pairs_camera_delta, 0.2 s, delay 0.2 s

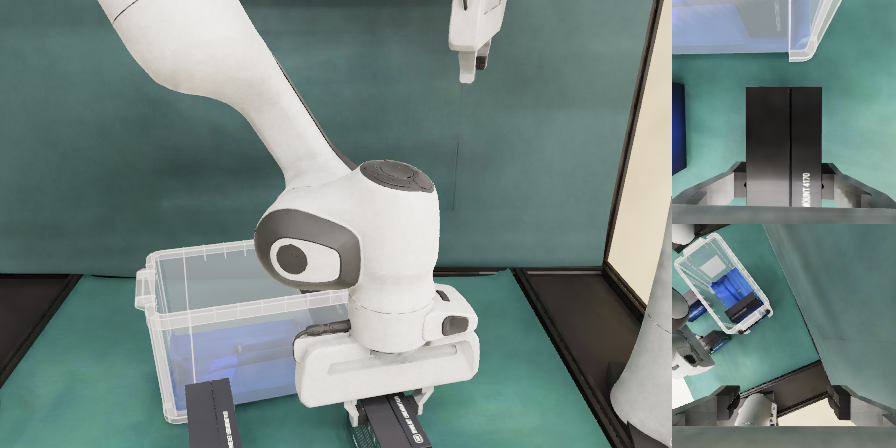R 188 -213 821, 1 91 43, 37 -40 84, 78. L 56 210 684, 0 91 42, 97 -10 22, 53. Camera 563, 0 -91 -42

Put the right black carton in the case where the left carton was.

R: rotation rx=+0.0 ry=+0.1 rz=+0.0 | L: position x=-2 y=-80 z=-37 rotation rx=-0.3 ry=-0.5 rz=+1.1 grip=-2
